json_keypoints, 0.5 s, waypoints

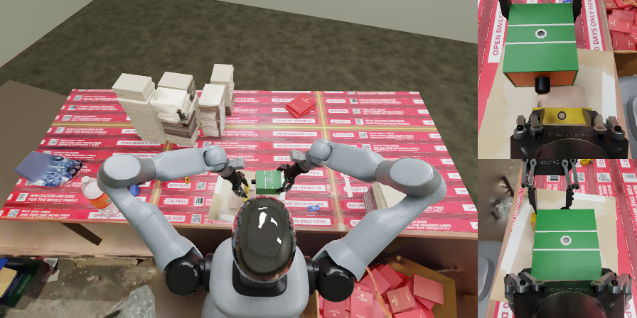R 438 -95 128, 1 53 -85, 100 1 2, 92. L 409 34 102, -2 -43 -90, -100 4 0, 61. Camera -154 36 1192, 56 3 -83, 3 -100 -2
{"right": {"points": [437.3, -158.0, 229.7, 382.1, -95.2, 127.0, 494.5, -94.0, 128.8]}, "left": {"points": [410.6, 86.2, 210.4, 368.2, 35.9, 102.2, 448.9, 32.9, 102.1]}}

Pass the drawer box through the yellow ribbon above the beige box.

{"right": {"points": [412.1, -159.0, 163.5, 376.5, -96.1, 61.3, 448.2, -95.4, 61.9]}, "left": {"points": [411.6, 87.8, 207.8, 370.0, 37.9, 99.2, 449.9, 35.1, 99.3]}}
